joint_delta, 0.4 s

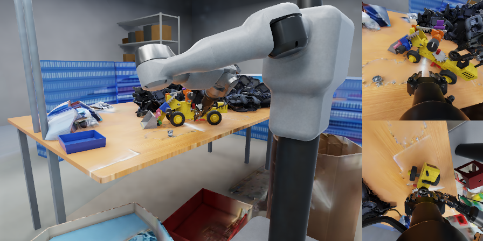R joints 61 36 -102 107 -97 37 23, 485 -118 115, 22 44 -87, -89 45 0, 48. L joints -8 -52 62 -127 -117 -2 -73, 449 -1 44, 64 -24 -73, -14 -97 20, 27. Camera -249 853 295, 67 -71 -23, -73 -68 0

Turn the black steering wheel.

R503543471422362380698456 L500500500500500500500501
